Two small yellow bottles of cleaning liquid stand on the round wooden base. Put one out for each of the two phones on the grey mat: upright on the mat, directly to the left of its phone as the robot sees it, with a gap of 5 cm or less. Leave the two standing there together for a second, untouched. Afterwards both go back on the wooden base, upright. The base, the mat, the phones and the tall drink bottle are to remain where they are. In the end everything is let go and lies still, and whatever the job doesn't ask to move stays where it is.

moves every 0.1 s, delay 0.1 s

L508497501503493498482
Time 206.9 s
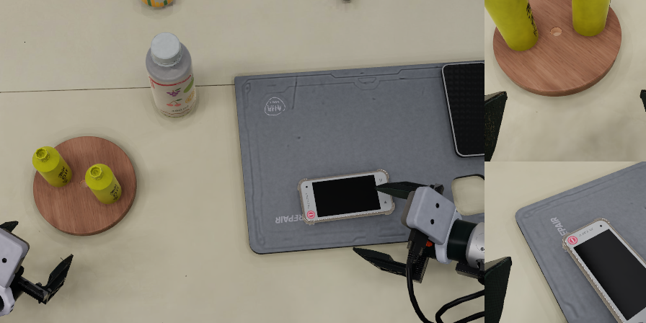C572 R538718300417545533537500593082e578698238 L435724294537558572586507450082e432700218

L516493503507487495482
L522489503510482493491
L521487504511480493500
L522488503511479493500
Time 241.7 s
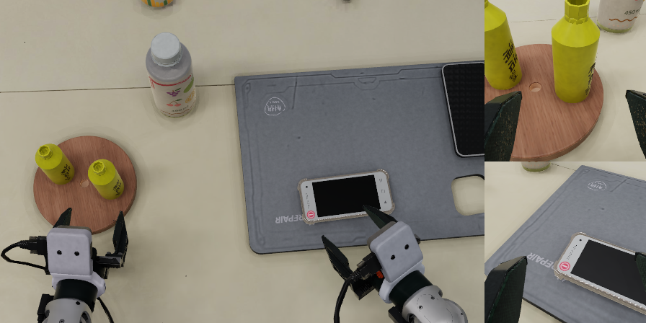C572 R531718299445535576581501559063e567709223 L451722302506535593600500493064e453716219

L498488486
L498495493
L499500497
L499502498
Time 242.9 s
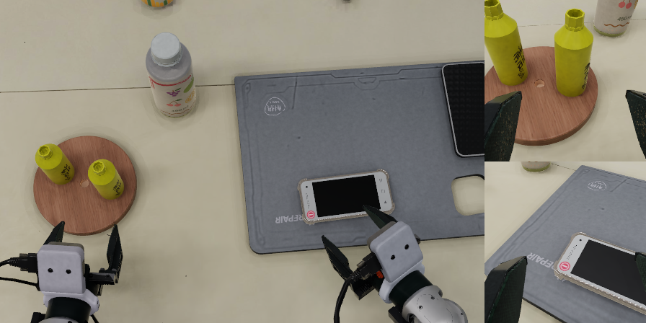C572 R531718299445535576581501559063e567709223 L450717298506534594600499493064e453715215

hold
hold
hold
hold
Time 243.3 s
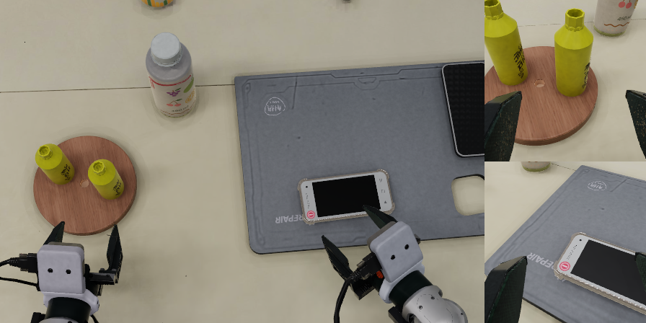C572 R531718299445535576581501559063e567709223 L450717298506534594600499493064e453715215

hold
hold
hold
hold
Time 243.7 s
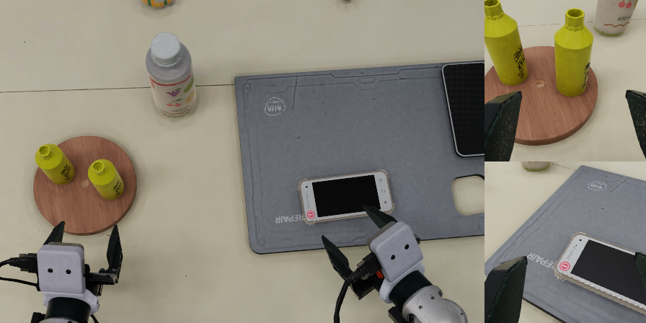C572 R531718299445535576581501559063e567709223 L450717298506534594600499493064e453715215

hold
hold
hold
hold
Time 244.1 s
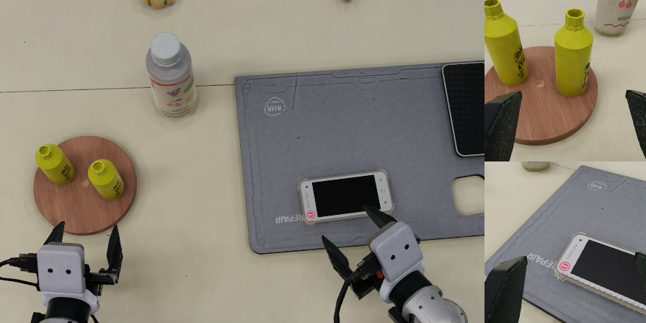C572 R531718299445535576581501559063e567709223 L450717298506534594600499493064e453715215

done
